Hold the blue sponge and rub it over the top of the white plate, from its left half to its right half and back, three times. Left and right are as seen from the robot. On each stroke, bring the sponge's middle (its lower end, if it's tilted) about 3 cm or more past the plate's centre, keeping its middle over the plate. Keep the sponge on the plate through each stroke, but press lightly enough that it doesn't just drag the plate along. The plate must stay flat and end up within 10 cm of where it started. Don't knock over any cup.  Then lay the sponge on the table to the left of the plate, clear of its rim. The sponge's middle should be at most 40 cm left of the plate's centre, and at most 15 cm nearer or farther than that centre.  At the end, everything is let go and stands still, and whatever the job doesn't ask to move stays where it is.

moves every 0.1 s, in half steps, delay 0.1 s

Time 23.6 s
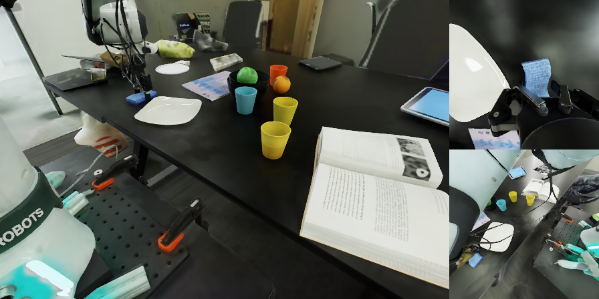C536 R415599476500600500427500568077e447483372

R500402496
R500380492498500500512
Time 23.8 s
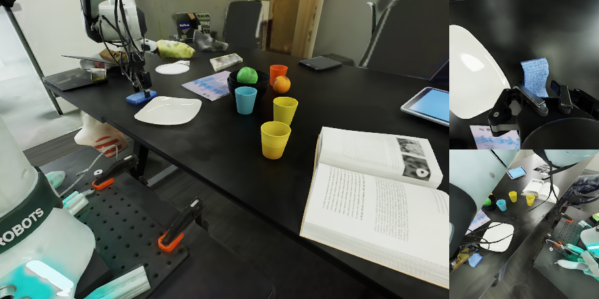C536 R415594478500600501427500568077e447481372

R502372486498500502512
R500406480498500502510
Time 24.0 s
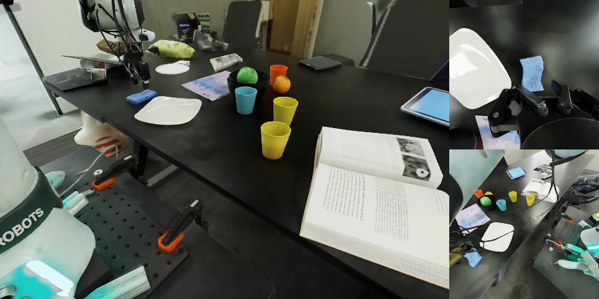C536 R415584479502600501427500568089e447477371

R500446474
R500482470496498504500
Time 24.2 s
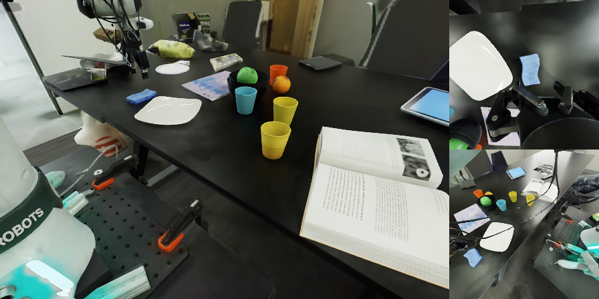C536 R415577480502600502427500568089e447474370

R498500470494500506500
R498504472494500506500
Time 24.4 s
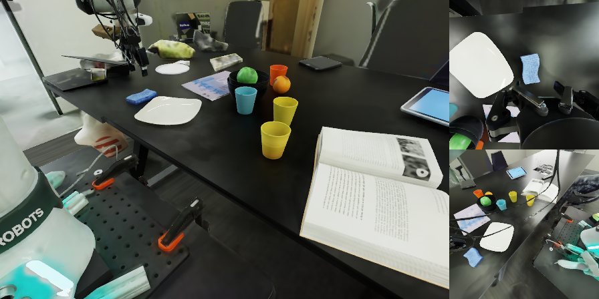C536 R415578478502600501427501568089e447472370

R498498480496500506500
R496494488
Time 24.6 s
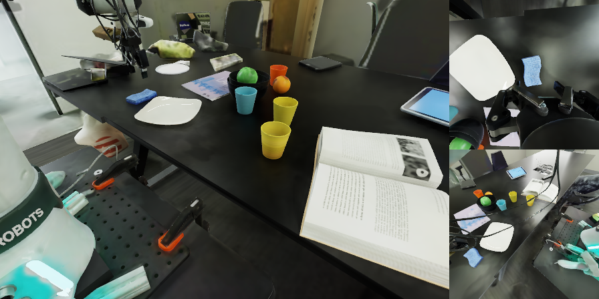C536 R416579477501600499427501569089e448472369

R496492494
R496494500
